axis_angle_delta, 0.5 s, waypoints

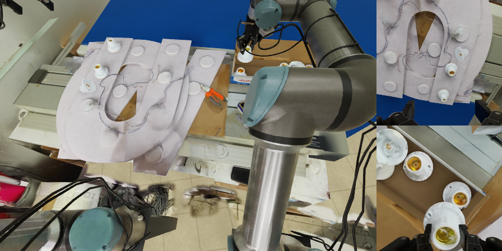R 814 -110 135, 7 4 -100, -56 83 0, 43. L 521 526 484, 41 9 -91, -22 98 0, 88. Camera 78 -7 752, 44 15 -89, 17 -98 -8

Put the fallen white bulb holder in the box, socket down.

right position: 0.0 -5.3 0.3; rotation: 0.13 -0.55 -0.82 0.7; gripper: 0.2
left rotation: 0.17 -0.46 0.87 0.1; gripper: 8.8
